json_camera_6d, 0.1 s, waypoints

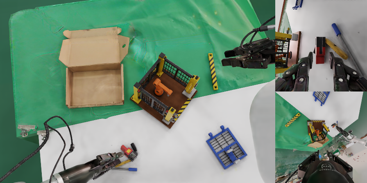R 264 -100 686, -80 5 59, -43 64 -64, 38. L -76 260 910, 74 -17 65, -30 78 55, 34. Camera 988, 0 -33 -94
{"right": {"position": [0.264, -0.100, 0.686], "rotation": [0.412, 0.769, 0.489, -0.428, 0.637, -0.641], "gripper": 0.038}, "left": {"position": [-0.076, 0.260, 0.910], "rotation": [0.599, 0.606, -0.524, -0.302, 0.776, 0.553], "gripper": 0.034}}

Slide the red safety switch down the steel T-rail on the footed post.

{"right": {"position": [0.265, -0.061, 0.698], "rotation": [0.594, 0.628, 0.503, -0.311, 0.755, -0.577], "gripper": 0.039}, "left": {"position": [-0.076, 0.260, 0.910], "rotation": [0.600, 0.604, -0.525, -0.297, 0.777, 0.555], "gripper": 0.035}}
